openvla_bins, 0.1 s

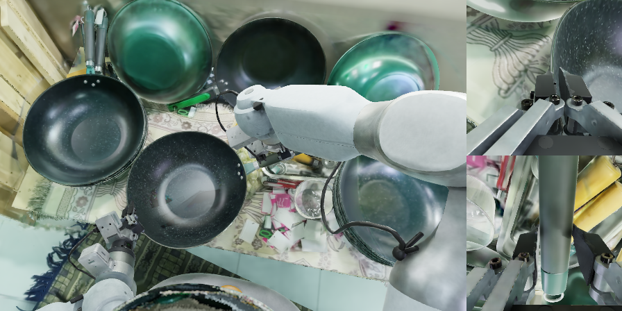R 151 -8 900, 34 25 90, -28 -89 36, 29. L -275 129 879, -11 -55 83, 91 -39 -14, 6. Camera 939, 0 -39 -92

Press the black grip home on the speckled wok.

126 128 128 128 128 128 27 128 128 128 128 128 128 0
